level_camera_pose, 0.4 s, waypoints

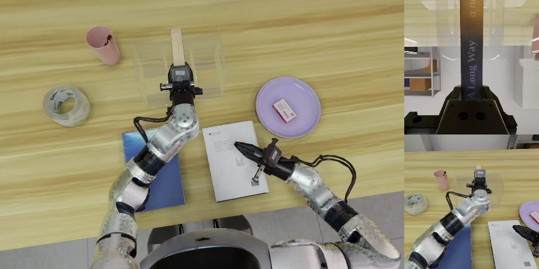R 95 622 133, -86 10 50, -50 0 -87, 0. L -50 586 324, -11 25 96, -99 -1 -11, 27. Camera 764, 1 97 25, 100 -1 0
R524656283414510550450500413000 L488647331489525596401499489027

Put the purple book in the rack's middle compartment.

R524656283414510549450500413000 L487650332489525596401499489000
